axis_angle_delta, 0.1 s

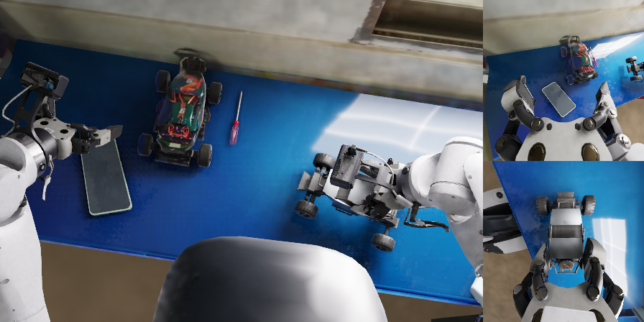R 414 -171 108, 5 45 -89, 97 -22 -6, 68. L 454 320 207, 72 -32 -62, -27 -95 18, 121. Camera 128 8 1199, 27 4 -96, 15 -99 0

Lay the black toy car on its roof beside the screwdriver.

right position: 0.7 0.1 2.3; rotation: 0.63 0.47 -0.62 8.9; gripper: 2.7
left position: 0.1 -2.3 -0.2; rotation: -0.83 0.48 -0.28 7.1
